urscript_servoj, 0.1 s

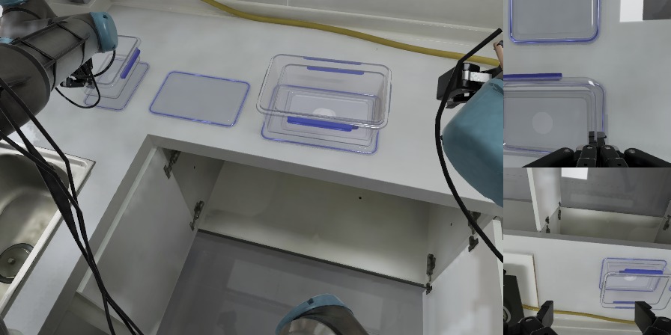R joints 44 -128 111 -95 -69 -41, 374 -280 418, 50 -1 -87, 2 100 0, 87. L joints 106 -56 83 -126 -94 -68, 669 534 91, 17 -2 -99, -98 10 -17, 3. Camera -14 -72 813, 54 15 -83, 17 -98 -7
servoj([0.7630, -2.2298, 1.9369, -1.6647, -1.2072, -0.7111]) # right
rq_move(0) # right
servoj([1.8498, -0.9724, 1.4428, -2.1996, -1.6323, -1.1933]) # left
rq_move(246) # left

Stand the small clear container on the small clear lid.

servoj([1.8508, -0.9691, 1.4473, -2.2052, -1.6315, -1.1966]) # left
rq_move(254) # left
